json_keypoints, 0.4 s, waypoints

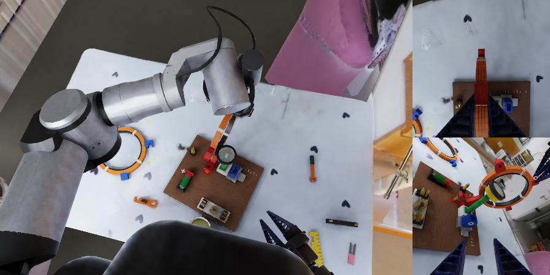R 236 -153 172, 64 72 -27, 62 -28 74, 35. L 493 -2 259, 34 -10 -93, -26 -96 1, 16. Camera 140 -12 915, 36 8 -93, 23 -97 0
{"right": {"points": [159.3, -239.5, 204.2, 219.4, -145.6, 152.0, 253.4, -160.9, 192.6]}, "left": {"points": [452.1, 9.7, 370.7, 488.3, -19.5, 258.6, 497.7, 15.3, 258.4]}}

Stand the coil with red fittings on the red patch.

{"right": {"points": [159.3, -239.4, 204.3, 219.4, -145.5, 152.0, 253.5, -160.9, 192.7]}, "left": {"points": [437.1, 13.2, 370.7, 479.6, -9.7, 260.4, 485.0, 9.5, 260.4]}}
